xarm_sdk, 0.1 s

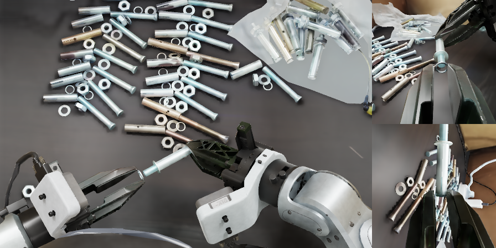R 270 -14 91, 38 79 -48, 49 27 83, 10. L 226 57 98, 58 -80 -14, -81 -59 0, 12. Camera 85 -19 759, 31 3 -95, 9 -100 0
right.set_servo_cartesian([270.1, -13.8, 90.9, 120.1, -16.3, 145.1])
right.set_gripper_position(107)
left.set_servo_cartesian([226.3, 56.9, 97.8, 178.5, -81.8, -52.6])
left.set_gripper_position(124)

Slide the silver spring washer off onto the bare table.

right.set_servo_cartesian([270.1, -12.8, 90.3, 120.1, -16.5, 145.1])
right.set_gripper_position(0)
left.set_servo_cartesian([226.4, 56.7, 98.1, 178.5, -81.9, -52.6])
left.set_gripper_position(55)
